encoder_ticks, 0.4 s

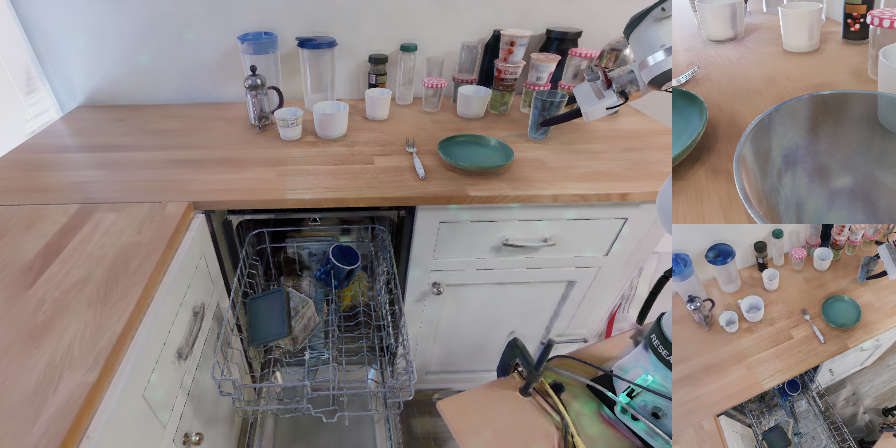R joints -53 37 14 -91 56 112 -75, 635 -305 56, 53 66 -54, 77 -64 -1, 82. Camera -136 579 470, 76 -26 -60, -34 -94 -2
1448,2471,2211,1017,2680,3326,1197,82

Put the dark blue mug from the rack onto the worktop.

1433,2459,2200,1022,2676,3296,1199,83
